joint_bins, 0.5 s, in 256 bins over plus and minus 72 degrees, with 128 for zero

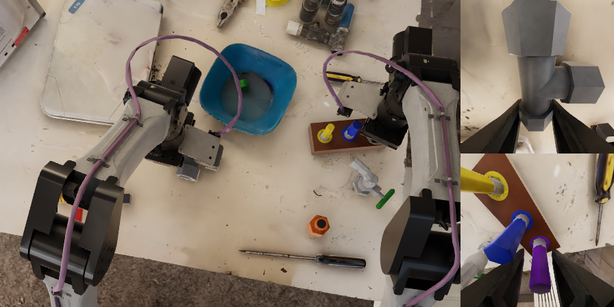R joints 2 138 120 -74 0 -71, 460 -215 60, -3 -1 -100, 96 -29 -3, 41. L joints -11 120 80 -51 0 84, 370 161 22, -1 0 -100, -100 9 1, 40. Camera 142 12 990, 23 4 -97, 17 -99 0

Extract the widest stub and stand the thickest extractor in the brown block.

128 128 128 128 128 128 117 128 128 128 128 128 128 0
